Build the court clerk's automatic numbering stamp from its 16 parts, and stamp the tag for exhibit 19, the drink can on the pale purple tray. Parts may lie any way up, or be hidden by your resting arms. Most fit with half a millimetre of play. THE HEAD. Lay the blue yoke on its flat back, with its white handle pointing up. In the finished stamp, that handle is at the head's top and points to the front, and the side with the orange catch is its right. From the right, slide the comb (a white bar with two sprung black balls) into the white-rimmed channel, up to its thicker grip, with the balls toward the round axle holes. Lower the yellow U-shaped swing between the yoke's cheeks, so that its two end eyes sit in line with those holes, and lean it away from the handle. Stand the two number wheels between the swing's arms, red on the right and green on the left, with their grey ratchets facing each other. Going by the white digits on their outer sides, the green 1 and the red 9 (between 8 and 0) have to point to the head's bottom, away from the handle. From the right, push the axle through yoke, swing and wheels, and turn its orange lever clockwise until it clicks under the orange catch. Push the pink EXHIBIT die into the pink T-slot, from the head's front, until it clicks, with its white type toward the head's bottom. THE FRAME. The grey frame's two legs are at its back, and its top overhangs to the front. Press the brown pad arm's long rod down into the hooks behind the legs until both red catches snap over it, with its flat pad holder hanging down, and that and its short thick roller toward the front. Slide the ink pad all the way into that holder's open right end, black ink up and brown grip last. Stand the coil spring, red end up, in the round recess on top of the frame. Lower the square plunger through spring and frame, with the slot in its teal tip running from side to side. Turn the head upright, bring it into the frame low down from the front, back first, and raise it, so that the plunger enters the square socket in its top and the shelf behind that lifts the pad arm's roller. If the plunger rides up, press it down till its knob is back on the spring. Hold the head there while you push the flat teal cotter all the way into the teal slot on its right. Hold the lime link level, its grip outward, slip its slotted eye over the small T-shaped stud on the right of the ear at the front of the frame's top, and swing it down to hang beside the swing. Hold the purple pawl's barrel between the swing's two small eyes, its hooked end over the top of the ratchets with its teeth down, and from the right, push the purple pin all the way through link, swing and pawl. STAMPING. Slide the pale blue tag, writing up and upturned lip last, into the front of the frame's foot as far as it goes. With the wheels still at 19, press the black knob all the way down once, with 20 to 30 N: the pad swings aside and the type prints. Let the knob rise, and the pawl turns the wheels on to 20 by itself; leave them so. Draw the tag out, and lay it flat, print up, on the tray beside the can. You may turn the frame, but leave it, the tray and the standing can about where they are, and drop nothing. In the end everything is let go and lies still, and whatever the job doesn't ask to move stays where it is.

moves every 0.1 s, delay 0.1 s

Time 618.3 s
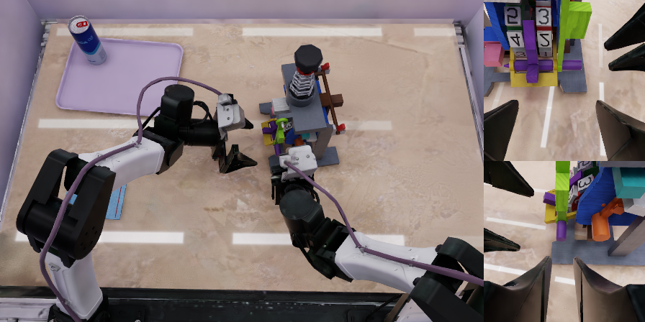C568 R519705332483528594598499518025 L504709346595530512513497401086

L498502506501496502500
L500501502
hold
hold
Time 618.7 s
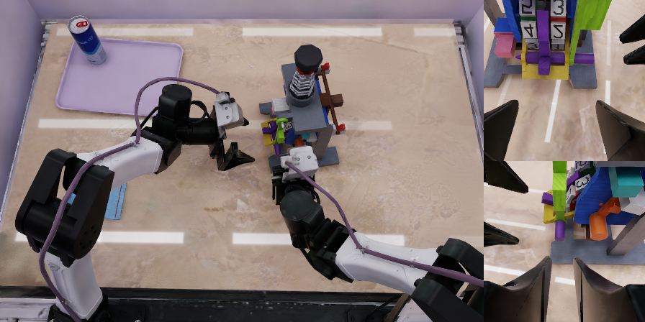C568 R520705332483528595598500517025 L503710348593532516517499401086

L501498499
L501498499
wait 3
R497487495498497502495 L489499500500495500495
R495475490496495503495 L478498501500490500495
R493463487493494505500 L469497501501485500500
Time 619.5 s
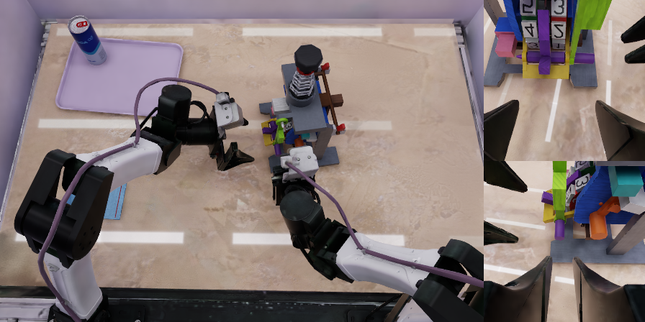C568 R520703330482529594598500518020 L501711346593533517519498402082

R489457486492493506500 L464494508502481500500
R493459489492492503500 L461495507502480500495
R501465490492491499500 L460497504501481500495
R507468490493490496500 L457500501500481501495
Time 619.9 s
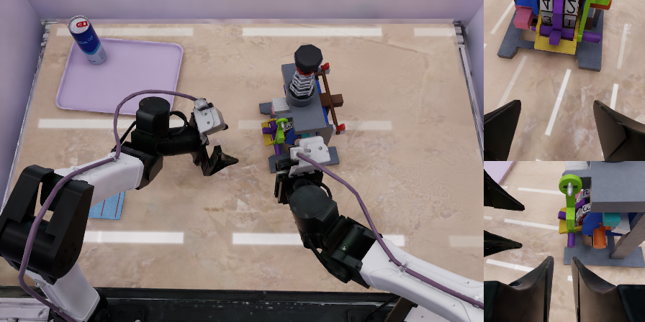C568 R518687327474529592597508525020 L489710346588533533535499406077

R506476494494492496500 L467500503500485500500
R507472500498490496495 L466501501500485501495
R506470503501486495495 L464503499499484501494
R506462505504483496500 L456506495498482502495
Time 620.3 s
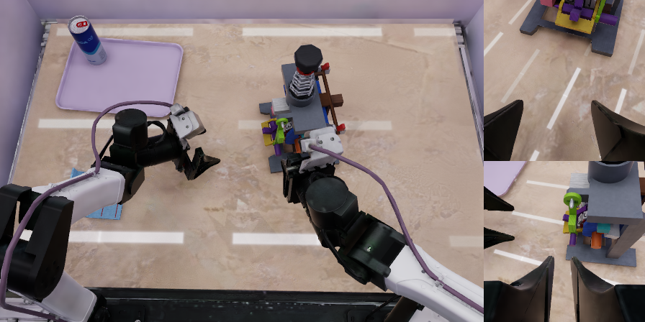C568 R521679325468533589595509531016 L478710344582535545548499412072

R502465504505486498500 L467503499499486501500
R499460504507484498500 L473503501499488501494
R498460504508482498500 L478506500498490501495
R501457506508481498500 L477510496496490502500
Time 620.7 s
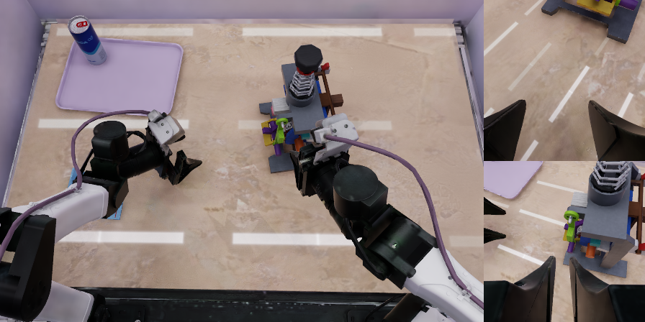C568 R523670326458529586590507542016 L469710342576536554558498419066

R502448508510479499500 L472510494495488502500
R499445507511475498500 L470510493495487502500
R496456506509478498500 L475511493494489502500
R495460503508478498500 L469512490494487502495
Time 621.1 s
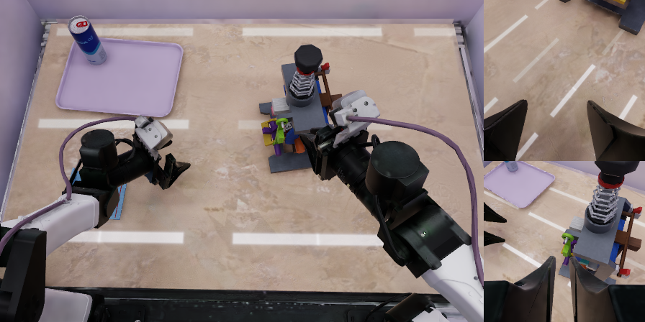C568 R527654330445521581583504555016 L461711340569538561567499426066

R494465502507477497500 L463511488494485502495
R496462504508477497500 L455511484494483502495
R500457505509478498495 L454508483495483502494
R498456503509477499495 L456508481496484503495
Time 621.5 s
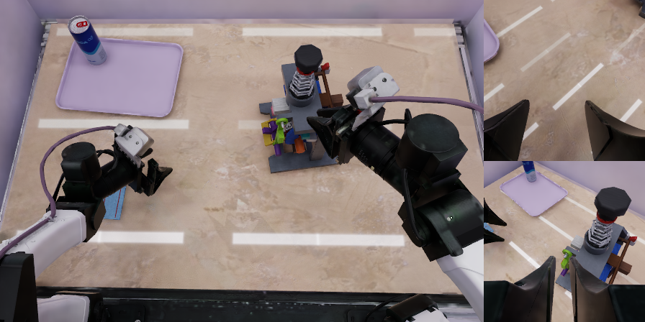C568 R527643332433516573573499568015 L449711336559540570577499436059

R498457501509477499500 L457510478496485503494
R497470500507482499500 L469511482495489503500
R497473502506481499500 L471510480495491502495
R498473505506480499500 L471510475494491501494
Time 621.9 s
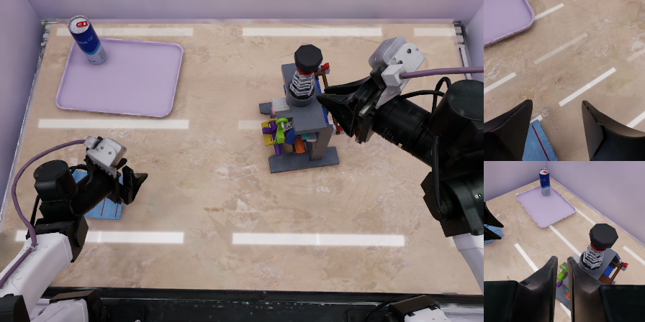C568 R528633332422511562562495578012 L438709331548541578585500448053

R501467510507479499500 L468510469494490500495
R500475515506479500500 L467509467494490500494
R497485517504477500500 L470510467493491500494
R496493520502477500500 L470513466491491499494
